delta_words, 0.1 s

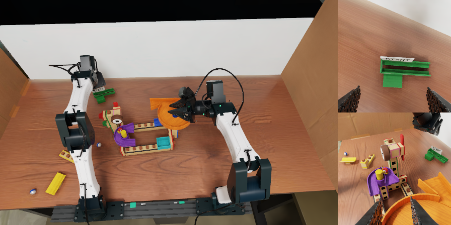R 15 663 468, -94 29 17, 17 0 99, 29. L -388 788 717, -27 76 59, 90 -3 44, 66. Camera 964, 0 83 56, 100 0 0

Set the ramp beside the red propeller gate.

R right 0 tipaway 0 open 1 L right 4 down 53 near 4 tipnear 4 cw 1 tipright 1 open 1
